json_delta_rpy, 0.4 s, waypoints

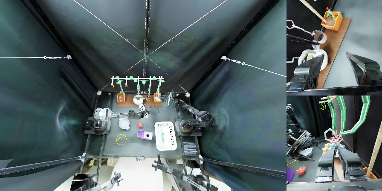R 258 -160 269, 27 96 -1, 95 -27 -15, 3. L 172 -30 175, 64 -37 -68, -76 -44 -47, 59. Camera -217 19 1254, 44 -1 -90, 2 -100 2

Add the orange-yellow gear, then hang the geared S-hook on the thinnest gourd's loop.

{"right": {"position": {"x": 0.7, "y": -2.0, "z": -5.7}, "rotation": {"roll": -0.2, "pitch": 0.3, "yaw": -0.2}, "grip": 0.00}, "left": {"position": {"x": 0.0, "y": 0.1, "z": -0.1}, "grip": 1.00}}
